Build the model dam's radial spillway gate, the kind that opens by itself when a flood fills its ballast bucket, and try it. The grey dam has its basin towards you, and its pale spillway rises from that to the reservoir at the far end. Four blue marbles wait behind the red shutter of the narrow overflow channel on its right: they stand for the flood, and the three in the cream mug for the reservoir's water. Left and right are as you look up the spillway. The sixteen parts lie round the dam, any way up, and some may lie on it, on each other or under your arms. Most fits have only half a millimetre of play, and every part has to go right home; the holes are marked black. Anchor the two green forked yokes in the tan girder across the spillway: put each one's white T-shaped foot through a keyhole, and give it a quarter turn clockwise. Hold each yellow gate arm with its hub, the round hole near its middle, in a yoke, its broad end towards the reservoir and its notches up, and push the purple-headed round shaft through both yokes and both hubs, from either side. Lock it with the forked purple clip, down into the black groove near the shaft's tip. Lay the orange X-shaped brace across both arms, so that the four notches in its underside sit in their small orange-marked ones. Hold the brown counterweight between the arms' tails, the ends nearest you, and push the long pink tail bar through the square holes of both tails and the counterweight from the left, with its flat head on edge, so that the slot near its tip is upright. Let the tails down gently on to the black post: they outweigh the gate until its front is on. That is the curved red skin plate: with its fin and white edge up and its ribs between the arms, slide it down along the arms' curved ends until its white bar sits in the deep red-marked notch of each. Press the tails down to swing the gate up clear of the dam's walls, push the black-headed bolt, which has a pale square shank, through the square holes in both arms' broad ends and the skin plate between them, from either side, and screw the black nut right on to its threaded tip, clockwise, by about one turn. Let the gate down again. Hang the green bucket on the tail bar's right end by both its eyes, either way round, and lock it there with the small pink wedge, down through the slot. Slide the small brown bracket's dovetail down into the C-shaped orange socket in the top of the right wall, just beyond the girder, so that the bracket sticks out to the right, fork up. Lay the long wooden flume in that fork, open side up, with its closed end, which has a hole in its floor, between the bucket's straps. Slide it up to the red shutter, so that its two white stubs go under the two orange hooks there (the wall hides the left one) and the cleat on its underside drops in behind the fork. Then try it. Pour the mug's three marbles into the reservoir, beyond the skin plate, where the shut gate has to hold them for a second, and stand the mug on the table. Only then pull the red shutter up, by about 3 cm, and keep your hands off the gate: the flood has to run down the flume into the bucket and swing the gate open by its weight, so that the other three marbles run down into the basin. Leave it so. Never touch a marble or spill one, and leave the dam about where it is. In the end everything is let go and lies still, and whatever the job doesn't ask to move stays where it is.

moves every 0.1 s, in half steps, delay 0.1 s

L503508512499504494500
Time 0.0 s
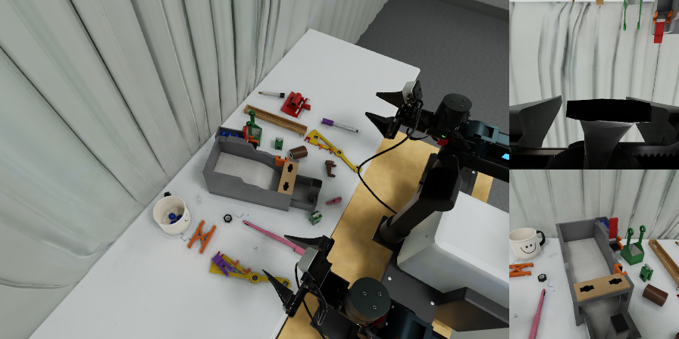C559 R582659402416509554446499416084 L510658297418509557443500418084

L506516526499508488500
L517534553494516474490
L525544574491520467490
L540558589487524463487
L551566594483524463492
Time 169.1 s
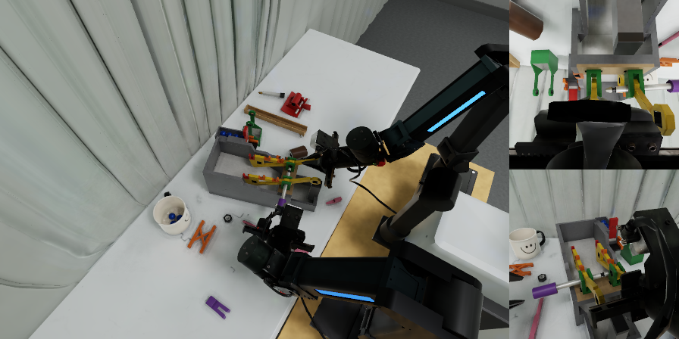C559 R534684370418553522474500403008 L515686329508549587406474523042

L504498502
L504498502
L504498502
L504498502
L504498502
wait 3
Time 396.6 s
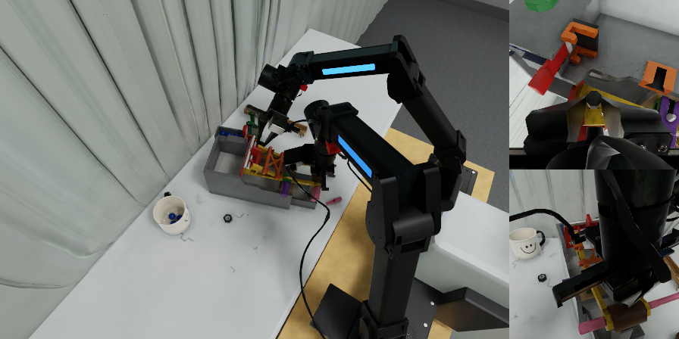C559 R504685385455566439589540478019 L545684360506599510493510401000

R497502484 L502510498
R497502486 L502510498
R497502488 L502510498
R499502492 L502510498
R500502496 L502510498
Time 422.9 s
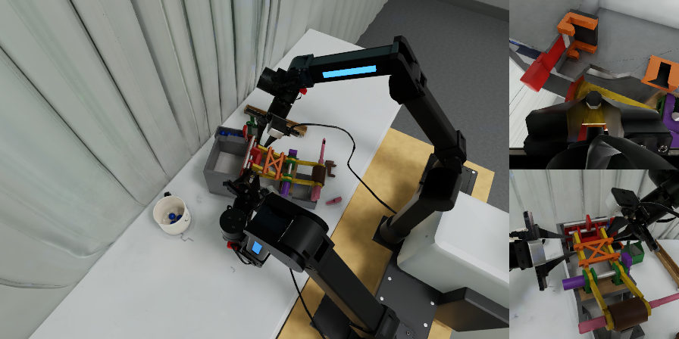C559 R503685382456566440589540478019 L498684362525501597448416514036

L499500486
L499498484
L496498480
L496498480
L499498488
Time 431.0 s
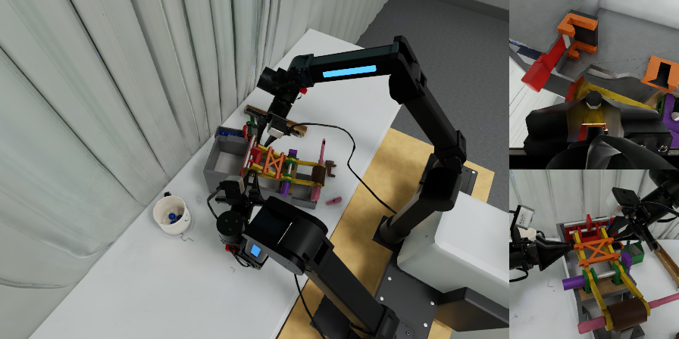C559 R503685382456566440589540478019 L498685360526502597408531524023

L502494502526500588490
L502494502524502590490
L502494502524502590490
L504496504524502588490
L504496504524502586490
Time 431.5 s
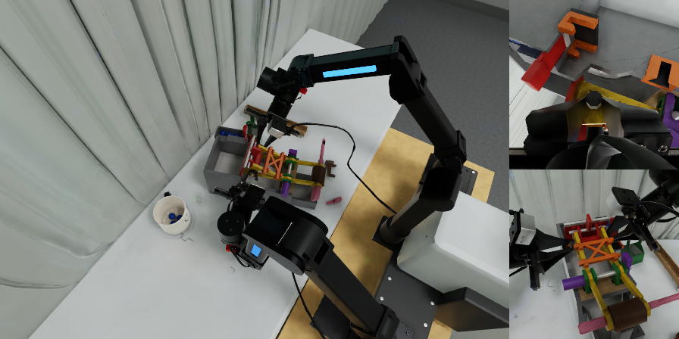C559 R503684382455566439589540478019 L497684360524501597413456522023

L506496503524502588490
L506496501524504588490
L506496501524504588490
L506496501522504588490
L507498505522502586490
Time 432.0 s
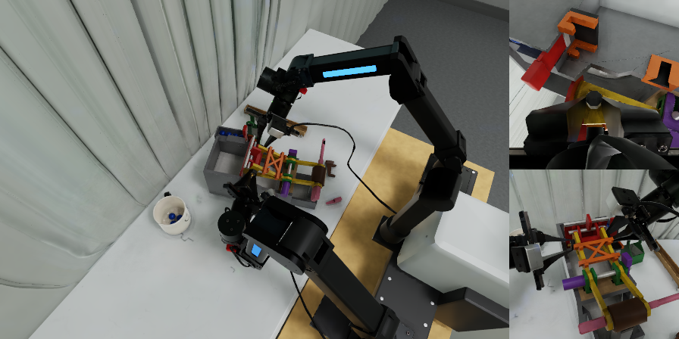C559 R503684382456566439589540478019 L497684360523501597462408510023

L509498505522504586490
L508498503522504586490
L508498501522504584490
L508498503522504586490
L500500500500500500490
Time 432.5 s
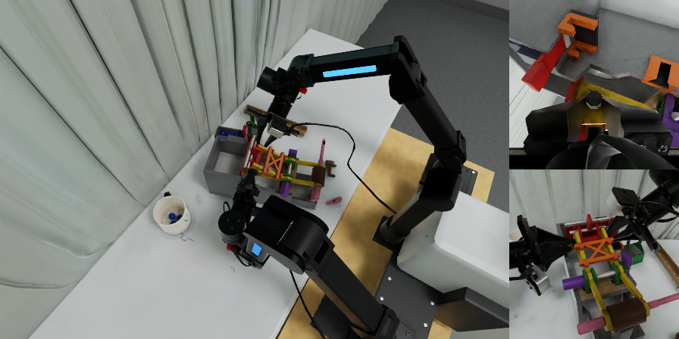C559 R503685382455566440589540478019 L497683361523501597527404495023

L500500500500500500490
hold
L502500500503500508490
hold
hold
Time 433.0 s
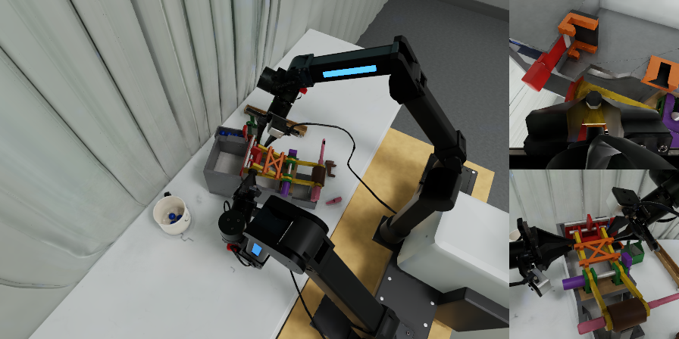C559 R503685382455566440589540478019 L497683361523501597532406493023

L502500500500502504514
L502500500500502504513
L502500500500502502510
hold
hold
hold
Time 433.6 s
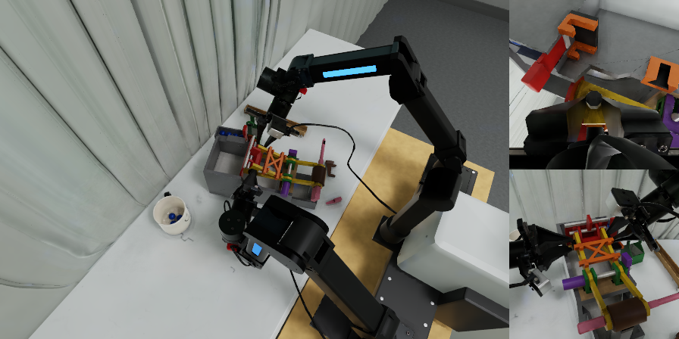C559 R503685382456567440589540478019 L497683361523500597536407492035

hold
hold
hold
L500502498
L500500496
L496500480
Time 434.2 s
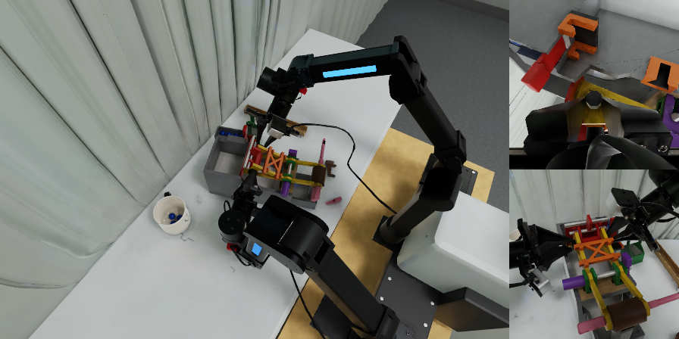C559 R503685382456567440589540478019 L497683361523501597535406493035

L491500463
L484478455500500498495
L484454459500500498495
L488412475500500500484
L493386489498500498487
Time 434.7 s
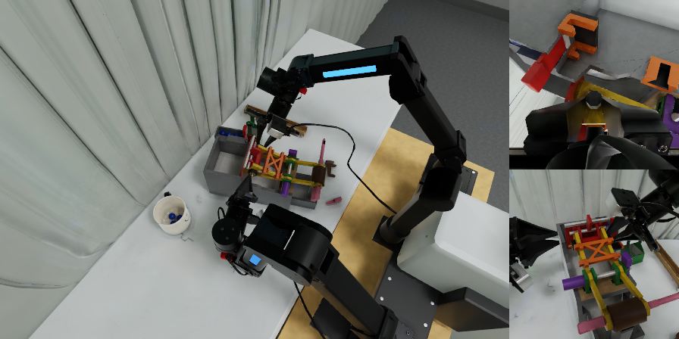C559 R503685382456567440589540478019 L494676354523500597535407492028

L502374498497500494483
L510380499495500488489
L508408517487498471488
L503432536482496455494
L497470558472490436500
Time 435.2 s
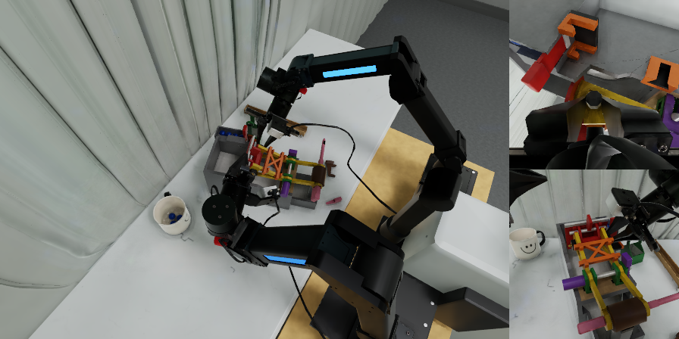C559 R503685382456567440589540478019 L495647355523501597527404495000

L494490571467486425500
L501502574463484421500
L507506574461484421500
L516510567459482421500
L524516560455478424500
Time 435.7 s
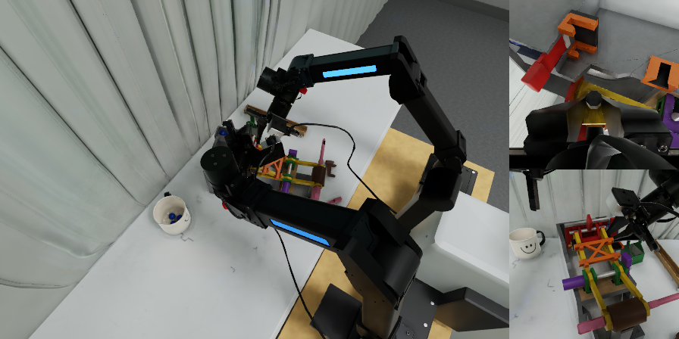C559 R503685382456566440589540478019 L496642372518516597472406520000

L535518551453476426500
L540518547451476430500
L549520534450474434500
L557520525448472436500
L565518510446468441500
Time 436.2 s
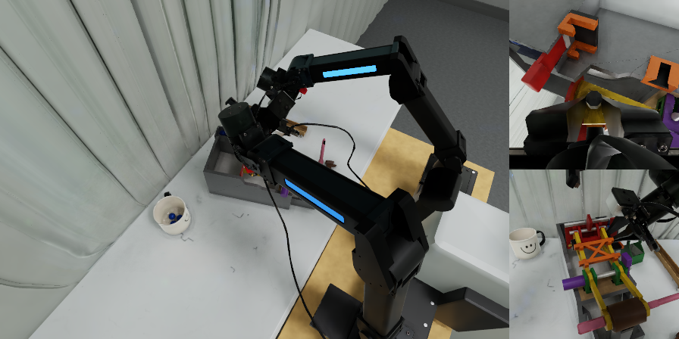C559 R503685382456566440589540478020 L506643384516542589425447538000

L570518500445466445500
L575514483441464451500
L578510473440462455500
L580508455438460461500
L583508440439458467500
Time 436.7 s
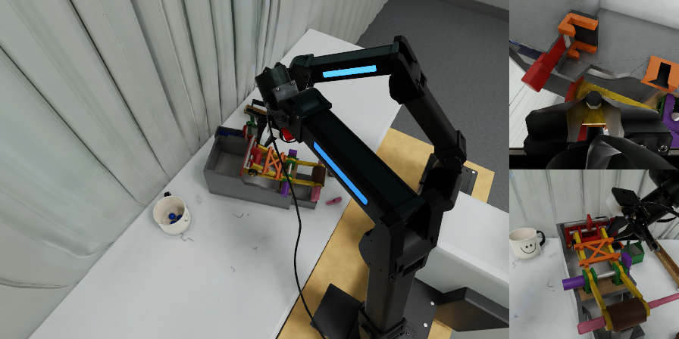C559 R503685382456566440589540478020 L523644383516569571405492530000

L579500422438456476500
L576494413438454484500
L557516422445460491500
L540542436451466496500
L515586468466478499500
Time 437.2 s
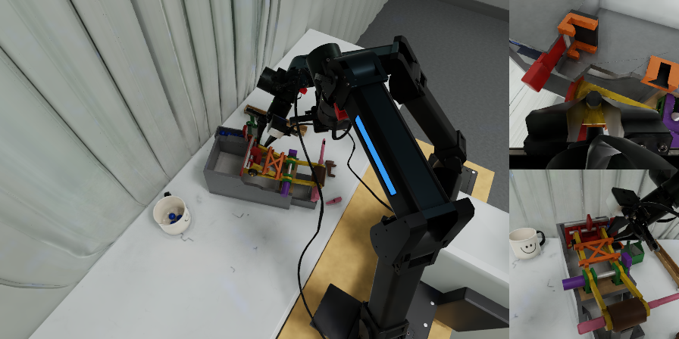C559 R503685382456566440589540478020 L543642366512592537401515496000

L499620492478488500500
L494634503488496499500
L494632505494500501500
L496610502498500500500
L496588502500500502500
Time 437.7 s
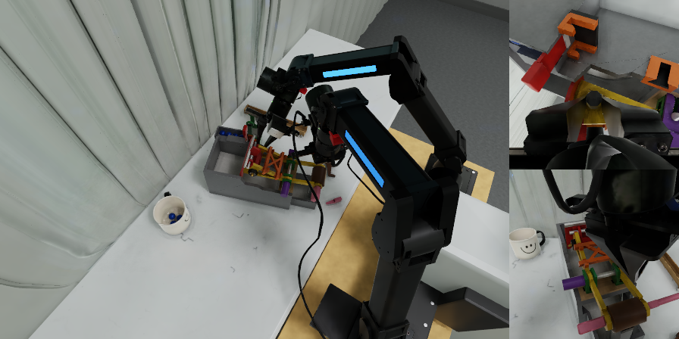C559 R503685382456566440589540478020 L546672359511598516403514482000

L495558507
L495540507
L495522507
L496514504
L496508504
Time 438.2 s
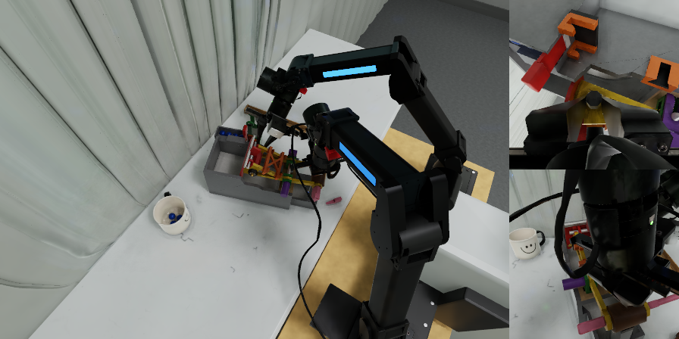C559 R503685382456566440589540478020 L546683359511598517403514482000

L496508502
L496506502
L496506502
L496506500
L496506500
L496506500
L496504502
L496504502
L496504502
L496504502
L496504502
L498502502
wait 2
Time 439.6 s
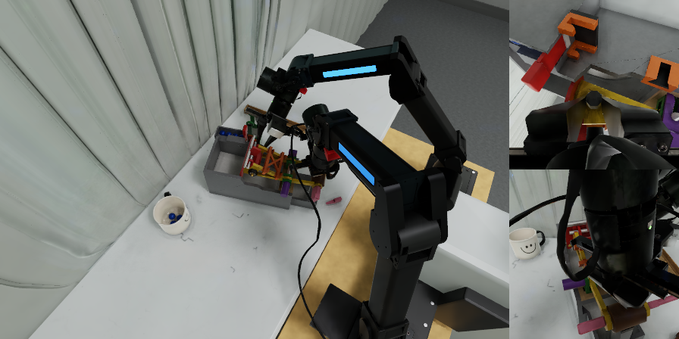C559 R503685382456566440589540478020 L545684360511598516403514482000

R500500500500498500514
R500500500500498500510
R500502500500498500506
R495506509
R495504509506500503500
R495504509506500503500
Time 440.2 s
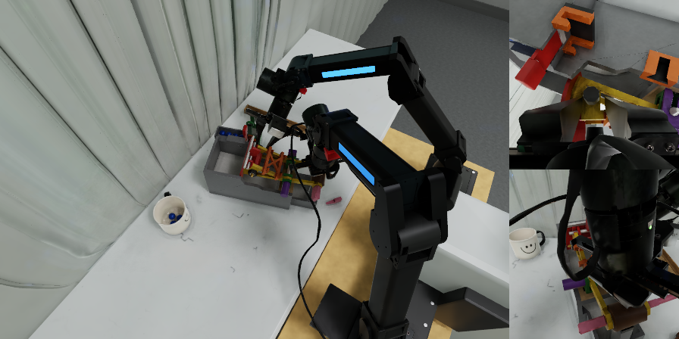C559 R504684381457565437590538478028 L545684360511598517403514482000

R495504511506500503500
R495502511506500503500
R497502510506500503500
R497500510506500503500
R506486524506500503500
R517470537506500501500
R520464542508500501500
R518468543508502503500
R511488529510500503500
